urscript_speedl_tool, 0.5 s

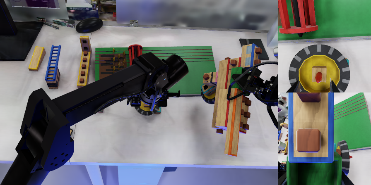R 293 487 387, -48 48 73, 79 61 11, 52. L 57 630 410, -3 93 37, 100 2 3, 34. Camera 700, 4 82 57, 100 -5 0

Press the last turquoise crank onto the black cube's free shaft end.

speedl(in_tool([0.000, -0.001, 0.000, 0.00, 0.00, 0.00]), a=5) # right
rq_move(223) # right
speedl(in_tool([-0.005, -0.001, 0.027, 0.00, 0.00, 0.00]), a=5) # left
rq_move(156) # left
